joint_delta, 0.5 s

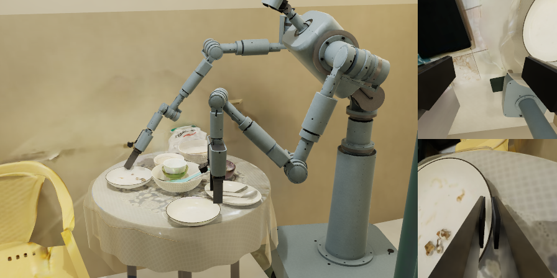R joints -135 -96 -96 52 87 17 -75, 782 -203 42, 55 27 -79, 10 -96 -26, 8. L joints -156 -88 102 -113 -6 132 -15, 456 420 197, 1 3 -100, -1 -100 -3, 88. Camera 624 1774 882, -10 -93 -34, -99 11 0

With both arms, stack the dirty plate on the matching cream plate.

R498501514498489489502495
